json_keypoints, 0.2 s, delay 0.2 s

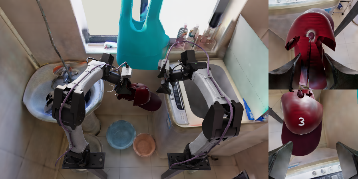R 347 -114 994, 18 83 -53, 98 -15 10, 87. L 336 37 956, -9 -89 -45, -99 10 -1, 43. Camera -160 24 1664, 57 -1 -82, 1 -100 1
{"right": {"points": [325.6, -213.8, 1057.2, 294.1, -106.1, 988.8, 399.4, -121.8, 999.3]}, "left": {"points": [346.2, 143.9, 1009.1, 304.2, 40.2, 955.4, 367.3, 33.8, 955.8]}}

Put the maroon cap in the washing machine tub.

{"right": {"points": [316.5, -210.4, 1050.1, 275.8, -101.3, 989.4, 381.6, -113.9, 989.2]}, "left": {"points": [348.0, 139.8, 1007.7, 324.5, 33.8, 955.6, 344.3, 31.4, 955.3]}}
